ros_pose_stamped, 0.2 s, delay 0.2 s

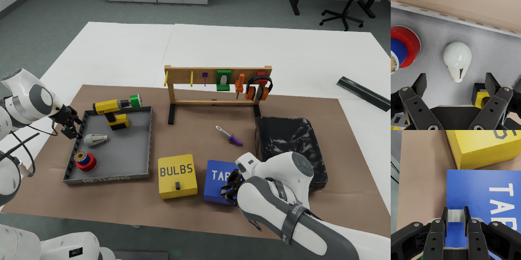R 277 -72 113, 5 48 -88, 100 -4 3, 23. L 496 593 122, 6 -16 -99, 92 39 0, 85. Camera 17 7 866, 58 7 -81, 10 -100 -1
right_pose: {position: {x: 0.2768, y: -0.0716, z: 0.1125}, orientation: {x: -0.697, y: -0.673, z: -0.189, w: 0.159}}
right_gripper: {position: 0.0228}
left_pose: {position: {x: 0.4956, y: 0.5933, z: 0.1219}, orientation: {x: 0.550, y: 0.831, z: -0.048, w: 0.071}}
left_gripper: {position: 0.0855}

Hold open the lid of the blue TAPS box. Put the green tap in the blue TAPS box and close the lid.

right_pose: {position: {x: 0.2761, y: -0.0732, z: 0.1086}, orientation: {x: -0.697, y: -0.675, z: -0.184, w: 0.160}}
right_gripper: {position: 0.0000}
left_pose: {position: {x: 0.4949, y: 0.5933, z: 0.1208}, orientation: {x: 0.550, y: 0.831, z: -0.048, w: 0.071}}
left_gripper: {position: 0.0853}
